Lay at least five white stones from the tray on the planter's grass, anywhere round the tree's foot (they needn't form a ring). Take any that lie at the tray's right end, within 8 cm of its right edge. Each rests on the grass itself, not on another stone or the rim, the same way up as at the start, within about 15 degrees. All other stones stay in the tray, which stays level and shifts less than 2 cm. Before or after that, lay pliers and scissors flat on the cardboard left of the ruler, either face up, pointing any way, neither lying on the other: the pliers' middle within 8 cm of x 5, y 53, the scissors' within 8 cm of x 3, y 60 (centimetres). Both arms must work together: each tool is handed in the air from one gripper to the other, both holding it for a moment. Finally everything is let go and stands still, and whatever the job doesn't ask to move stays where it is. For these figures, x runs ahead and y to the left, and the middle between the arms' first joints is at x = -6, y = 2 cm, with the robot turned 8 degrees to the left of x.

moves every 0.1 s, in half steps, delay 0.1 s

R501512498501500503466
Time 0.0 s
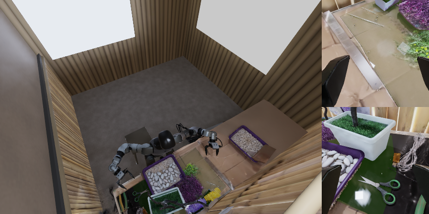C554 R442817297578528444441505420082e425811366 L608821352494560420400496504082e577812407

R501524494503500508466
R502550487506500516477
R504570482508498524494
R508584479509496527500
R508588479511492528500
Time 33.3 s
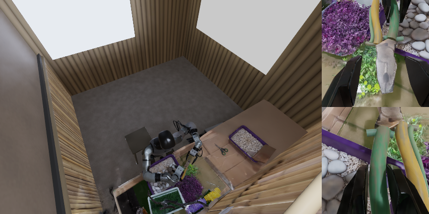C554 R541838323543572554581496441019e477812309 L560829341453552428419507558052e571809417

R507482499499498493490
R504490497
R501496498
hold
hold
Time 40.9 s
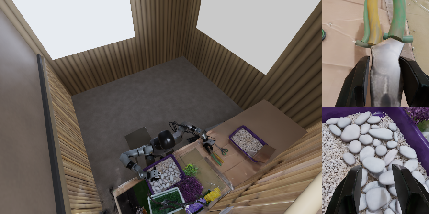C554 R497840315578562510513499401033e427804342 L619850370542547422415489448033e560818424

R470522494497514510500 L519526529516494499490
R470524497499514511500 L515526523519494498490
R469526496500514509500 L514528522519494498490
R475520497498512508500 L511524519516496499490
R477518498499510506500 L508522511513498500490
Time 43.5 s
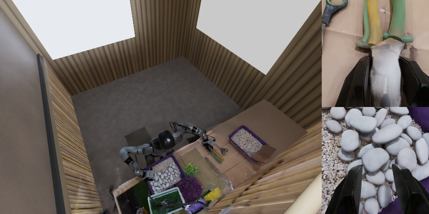C554 R485849314572569493493498400036e425806352 L624861378548559435420499440034e562819423

R521528499500502500509 L500500500500498500511
R526536502 L496502503
R521532502 L492486507
R513528502 L492470512
R504516502 L489456514
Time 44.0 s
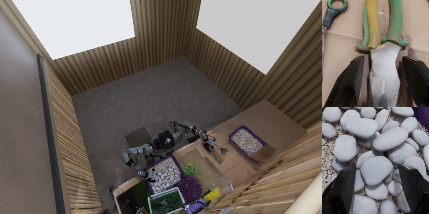C554 R490854313572569493492498400048e426807348 L624859378548559435420500440046e561818423

R500508500 L489452513
L490456511
L492464507
Re500486496 L492472507
Re501486494 L495484506
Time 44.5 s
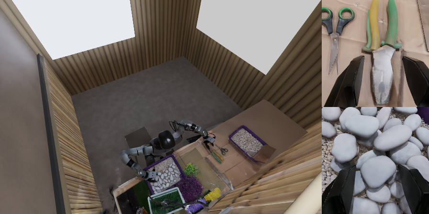C554 R490855314572569493492498400048e426808347 L622851381548559435420500440046e559813426

L496486507
L496488507
L496486509
L496486509
L496484509
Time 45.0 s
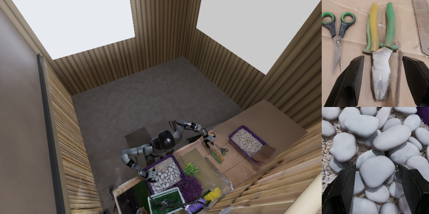C554 R490855313572569493493497400048e426806347 L621847381548559435420500440046e558811427

L496488509
L496494507
L497500505
L498502504
L499502506
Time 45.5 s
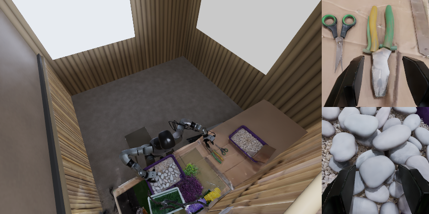C554 R490855313572569493492497400048e426806346 L621845382548559435420500441046e557810427

L499502506
L500502504
hold
hold
hold
R500500500500500500483
